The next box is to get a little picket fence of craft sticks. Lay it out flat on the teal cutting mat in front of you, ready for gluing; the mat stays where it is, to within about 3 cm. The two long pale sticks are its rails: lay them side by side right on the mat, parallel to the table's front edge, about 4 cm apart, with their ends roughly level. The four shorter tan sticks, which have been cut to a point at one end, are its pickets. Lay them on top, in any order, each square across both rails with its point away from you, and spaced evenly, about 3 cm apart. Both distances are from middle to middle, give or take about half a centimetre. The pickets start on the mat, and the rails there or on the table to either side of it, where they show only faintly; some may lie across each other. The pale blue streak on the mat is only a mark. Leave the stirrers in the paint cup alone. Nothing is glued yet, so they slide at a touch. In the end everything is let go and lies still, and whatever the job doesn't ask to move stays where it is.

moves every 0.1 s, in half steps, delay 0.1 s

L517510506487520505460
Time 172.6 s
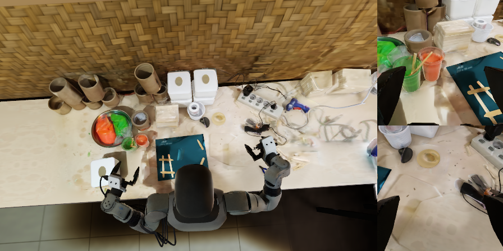C572 R570723305466559573592504539082e578719242 L432726281530526592595496470082e451733218

L532520511475538512460
L554536517458562523460
L567548521452574530479e408430507
L574558522451582539491e404420524
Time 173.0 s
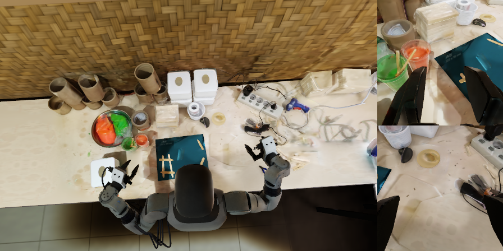C572 R570723305466559573592504539082e578719242 L440730284551549571582499442031e442727220

L578562523456582541500
L578566523464580545500
L575572521469580551500
L565578517475572551500e457432603
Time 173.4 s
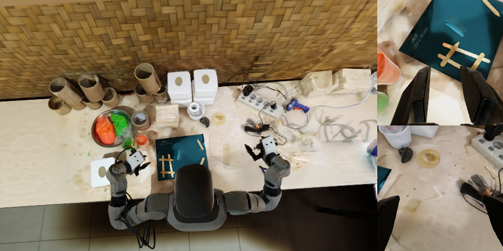C572 R570723305466559573592504539082e578719242 L452739288559574532549499413030e429715229

L558580511481564549500e476442607
L552590505485556543500
L551598503489552541500
L528600495492538533500
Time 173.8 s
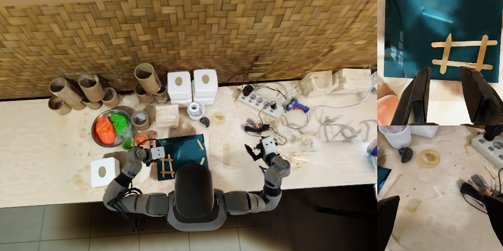C572 R570723305466559573592504539082e578719242 L463751293543590506511501401030e425708247

L513594490493524526500
L498556494497510514500
L497520508503506507500
L494500511505502502500
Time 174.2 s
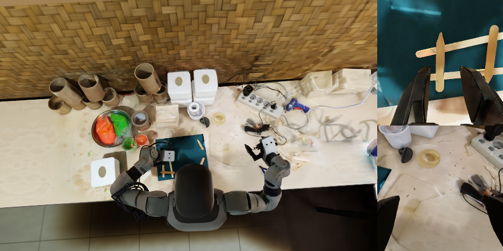C572 R570723305466559573592504539082e578719242 L467765290532595495496496400030e428713254

L497494514507500501500
L497492514507500501500
L496492512
L498492512
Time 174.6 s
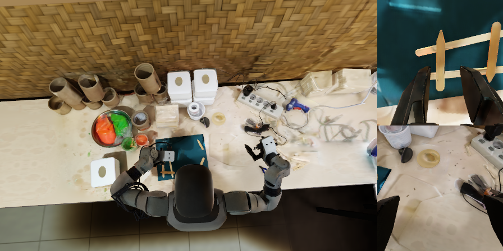C572 R570723305466559573592504539082e578719242 L467766291531595496496497400030e428713254

L499494509
L498496505
hold
hold
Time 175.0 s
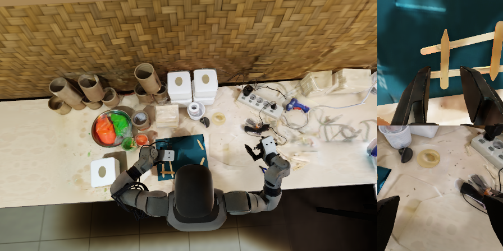C572 R570723305466559573592504539082e578719242 L466765292531595498496499400030e428713254

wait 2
L503504497
L503508497498498501500
L505510496
L506514493497496499500
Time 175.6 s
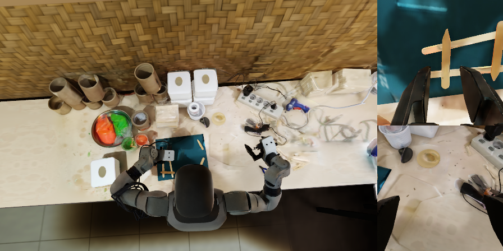C572 R570723305466559573592504539082e578719242 L467765292531595498496499400030e428713254

L505510496
L503512497
L503512497
L501516497
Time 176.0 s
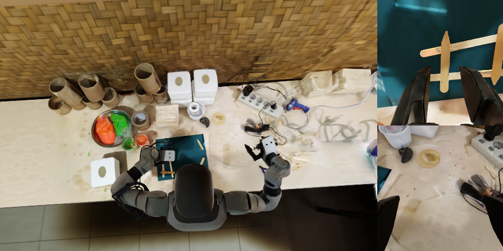C572 R570723305466559573592504539082e578719242 L467767292531595498497499400030e428714254

L503514497
L500516496
L500516496
L500516496
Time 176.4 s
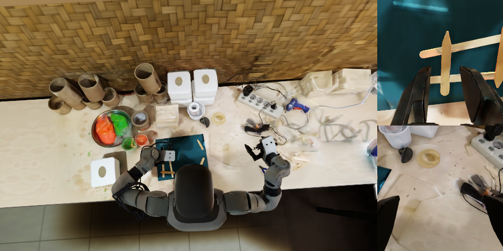C572 R570723305466559573592504539082e578719242 L467768292531595498498499400030e429715254

L503514497
L502512495
L502512495
L500510496
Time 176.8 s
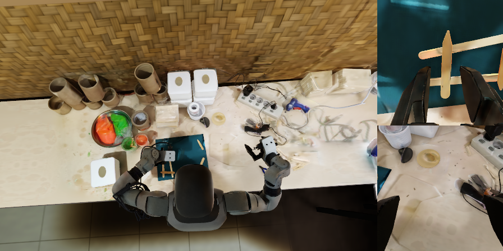C572 R570723305466559573592504539082e578719242 L467770292531595498498499400030e429716254

L500510496
L500510496
L502510495
L502510495
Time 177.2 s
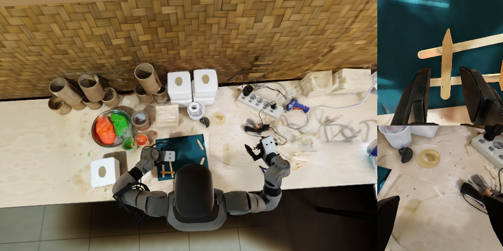C572 R570723305466559573592504539082e578719242 L467771292531595498498499400030e429716254

L502510495
L502512495
L502512495
L502510495
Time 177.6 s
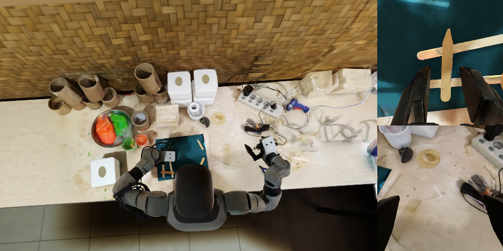C572 R570723305466559573592504539082e578719242 L467771292531595498497499400030e429716254

L500500500500500500500
hold
L500498500
hold
L500502496
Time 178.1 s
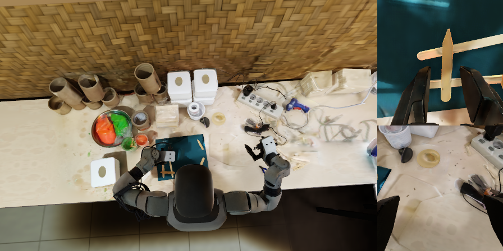C572 R570723305466559573592504539082e578719242 L467771292531595498497499400030e429716254

L502504495
L502504495
L500504496
L500504496498500501471
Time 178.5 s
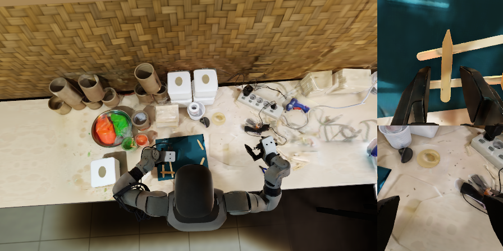C572 R570723305466559573592504539082e578719242 L467771292531595499497500400030e429716254

L500504496497500499471
L500504496498500501483
L499504498498500501492
L499504498498498501492
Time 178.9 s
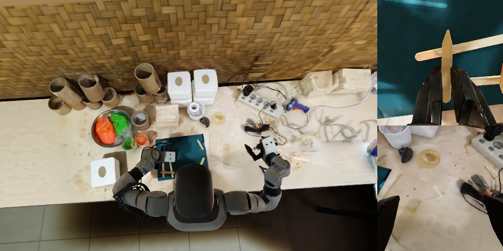C572 R570723305466559573592504539082e578719242 L467771291531595498497499400009e429716254

L499504498498498501492
L499492498
L499480498
L505464513500484500492
L511452528501470497492
L518464555499436498492
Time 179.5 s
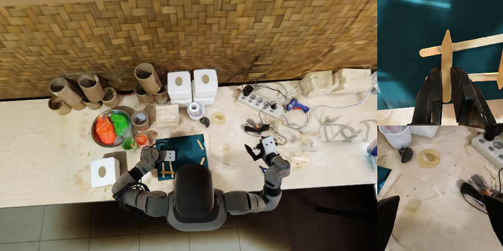C572 R570723305466559573592504539082e578719242 L467767294530595502505500400009e431717256

L521480573497412497492
L518508566496416500492
L500530549494430502492
L492526527498460505492
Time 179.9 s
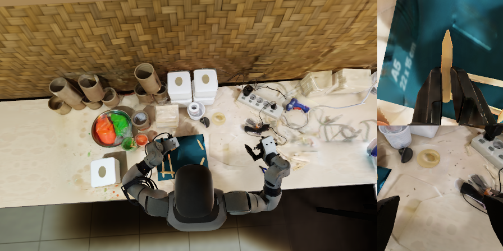C572 R570723305466559573592504539082e578719242 L472767304529595513548497412009e437722263

L491508516501482504492
L492498507
L500496506
L500496506
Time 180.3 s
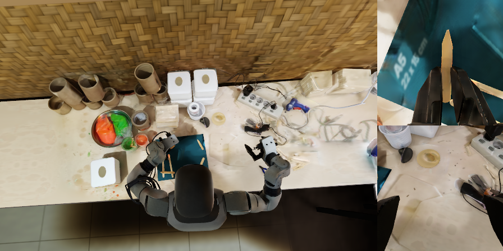C572 R570723305466559573592504539082e578719242 L470768306526595515555499416009e440724264

L501496504
L501496504
L501496504
L503498501
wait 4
L501510502
L502520506497502499492
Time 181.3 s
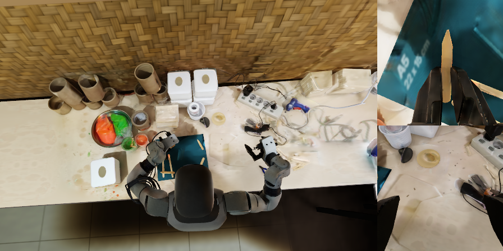C572 R570723305466559573592504539082e578719242 L471768306526595516554499416009e440724264

L500520504
L498516501
L499510498
L499508496
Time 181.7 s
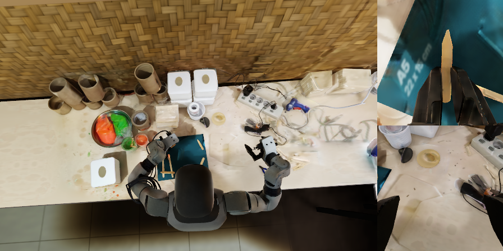C572 R570723305466559573592504539082e578719242 L471770307527595515554498416009e441725264

L499506496500500500514
L499504496500500500512
L499504498500500500509
hold
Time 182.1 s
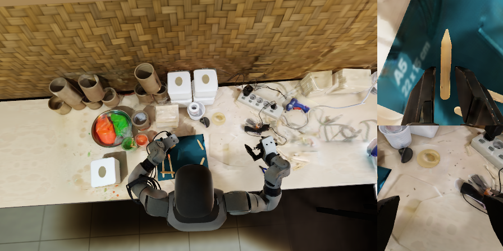C572 R570723305466559573592504539082e578719242 L471771307527595515554498416020e441725264

hold
hold
L499496498
L499490498
L499482498
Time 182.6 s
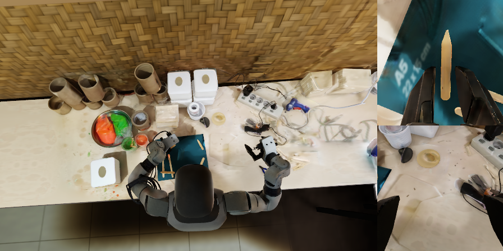C572 R570723305466559573592504539082e578719242 L471771307527595515554498416020e441725264

L498474501
L498464479500512500510
L498458458498524501510
L497464417500544500506
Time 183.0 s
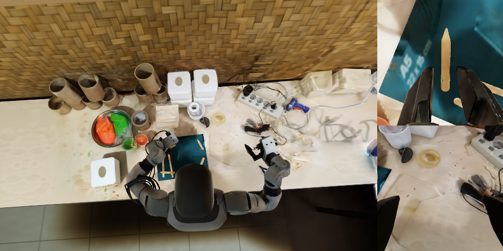C572 R570723305466559573592504539082e578719242 L469765305526595516550501413028e437722262

L502476387497558499500
L505488373499570496500
L509492378502572495500
L511506405502558495500
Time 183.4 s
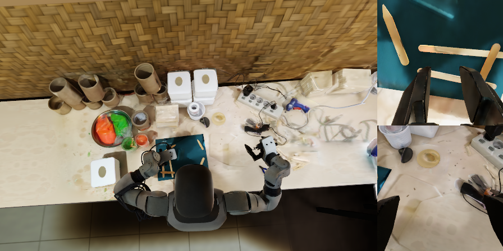C572 R570723305466559573592504539082e578719242 L468764283528596502516497401029e429716252

L513514435504544494500
L510510472504524494500
L501506487502512499500
hold
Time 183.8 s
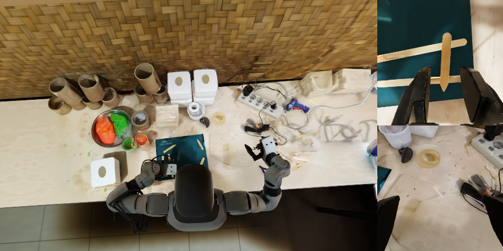C572 R570723305466559573592504539082e578719242 L470765276532595498498499400029e426712244

L499502496
L498502494
L498502494
L498502494
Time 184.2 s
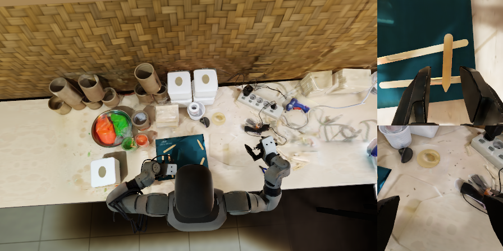C572 R570723305466559573592504539082e578719242 L469765276531595498497499400029e426712244

L500502496
L500502496
hold
hold
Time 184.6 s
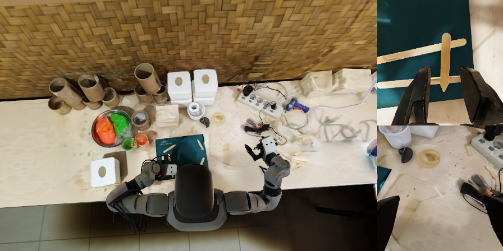C572 R570723305466559573592504539082e578719242 L469765275531595498497498400029e426712244

hold
L499512498
L498526494
L499532496
L500532500
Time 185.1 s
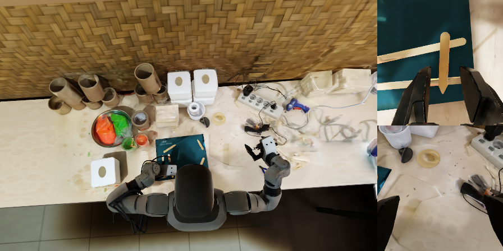C572 R570723305466559573592504539082e578719242 L469768275531595497497498400029e426713244

L501524502
L500520500
L501512502
L501508502
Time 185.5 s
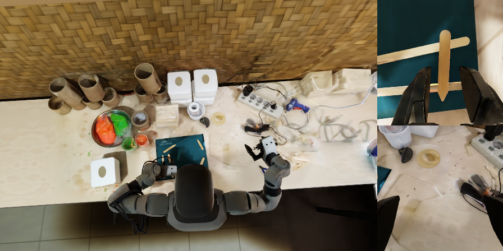C572 R570723305466559573592504539082e578719242 L469771275531595497496498400029e426714243

L500506500
L503506501
L503506501501500497471
L502506499501500497471
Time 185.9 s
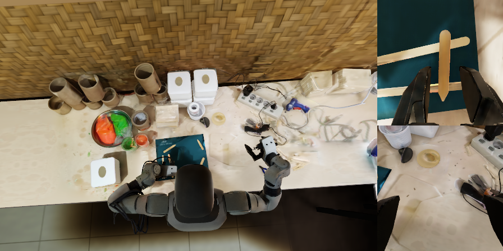C572 R570723305466559573592504539082e578719242 L470771275531595498496499400017e426714243

L499506498499498498483
L498504501500498500492
L498504501500498500492
L498504501500498500492
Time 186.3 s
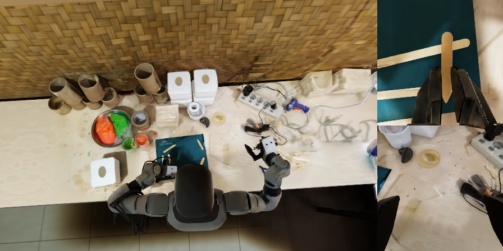C572 R570723305466559573592504539082e578719242 L470771275532595497495499400009e426714243

L497492499
L498478501
L510464509499506503492
L531452518500520500492
L565466539500546500492
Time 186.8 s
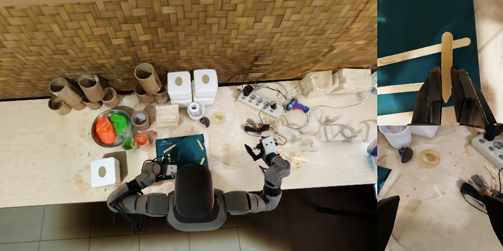C572 R570723305466559573592504539082e578719242 L471766277531595498492501400009e428714248

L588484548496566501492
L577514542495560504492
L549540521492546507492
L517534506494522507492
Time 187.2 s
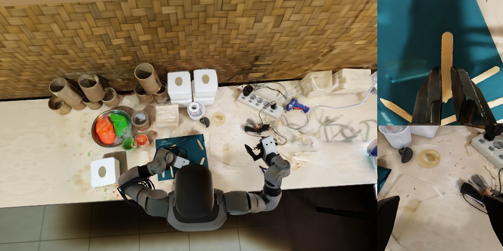C572 R570723305466559573592504539082e578719242 L486766285530595487459500409000e434718263

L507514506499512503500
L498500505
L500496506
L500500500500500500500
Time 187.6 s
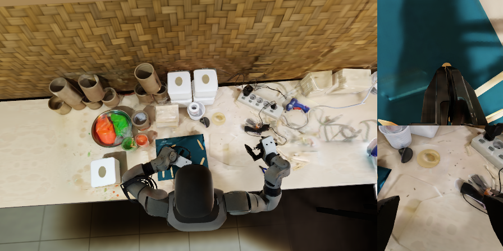C572 R570723305466559573592504539082e578719242 L486768285528595484455498411000e437720265

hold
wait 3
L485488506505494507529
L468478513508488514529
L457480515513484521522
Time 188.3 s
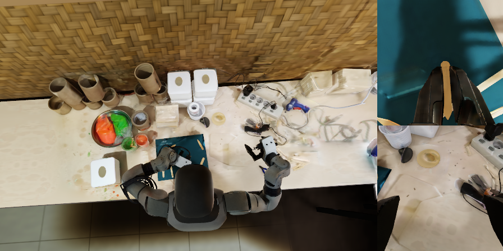C572 R570723305466559573592504539082e578719242 L484767285525596486458498409025e436719265

L457488517513484521505
L472496511508488514500
L488498507503494507500e497486508
L498498505e499488509
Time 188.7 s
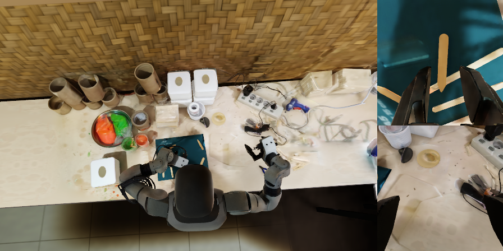C572 R570723305466559573592504539082e578719242 L479766288516598493464499407029e435717265

hold
hold
hold
hold
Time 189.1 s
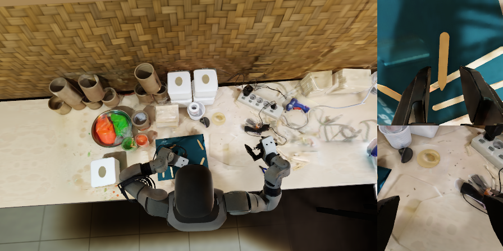C572 R570723305466559573592504539082e578719242 L479766287516598492464498407029e435716265

L499510503502502499500
L498522505
L497530503
L498530501
L502526499
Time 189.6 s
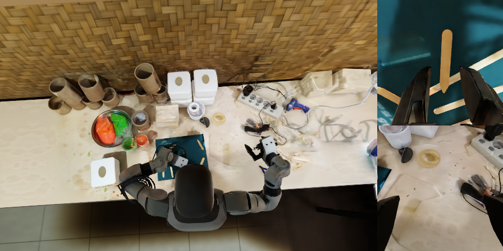C572 R570723305466559573592504539082e578719242 L478770288516598493464499407029e435717265

L502522499
L502514499
L502508499
L501506497
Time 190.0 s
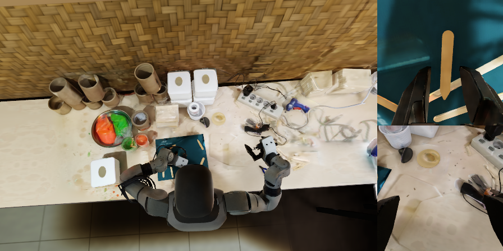C572 R570723305466559573592504539082e578719242 L478771288516598493464499407029e435717265

L501506497
L501506497500502500471
L502506499500502500471
L501506497501500502483
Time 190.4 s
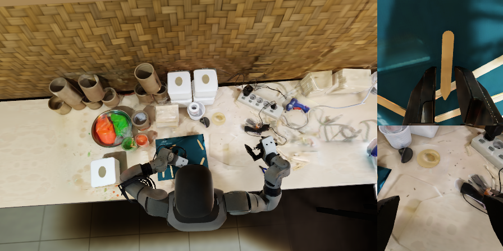C572 R570723305466559573592504539082e578719242 L478771288516598492463499407009e435717265

L499506498501500502492
L499506498500500500492
L501506497500500500492
L501492497
